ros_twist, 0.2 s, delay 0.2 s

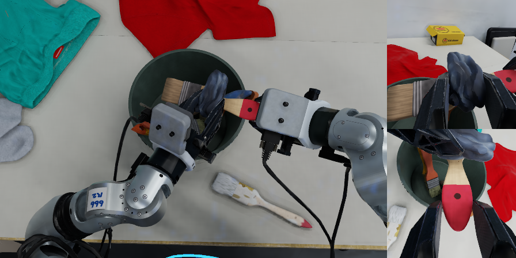R 317 -78 228, 37 66 -66, 93 -21 32, 28. L 328 -7 233, 88 -47 -9, -45 -87 20, 29. Camera 92 17 842, 30 0 -95, 5 -100 2

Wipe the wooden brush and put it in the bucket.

right_twist: {linear: {x: 0.001, y: 0.001, z: 0.003}, angular: {x: 0.08, y: -0.01, z: 0.02}}
right_gripper: {position: 0.000}
left_twist: {linear: {x: 0.041, y: 0.105, z: -0.052}, angular: {x: 0.01, y: 0.00, z: 0.02}}
left_gripper: {position: 0.000}
